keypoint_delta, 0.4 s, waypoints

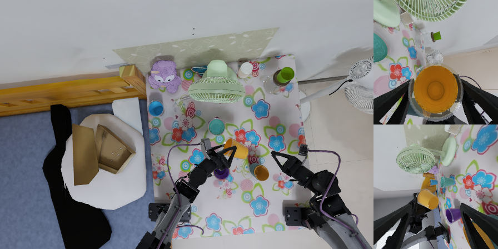R 278 851 -54, -73 32 61, 33 94 -11, 86. L 105 858 -28, 75 17 63, 29 -95 -9, 80. Camera 1057, -7 99 7, 100 7 0

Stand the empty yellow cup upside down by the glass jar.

R476510504525442512475446528 L523496510466468525506468515
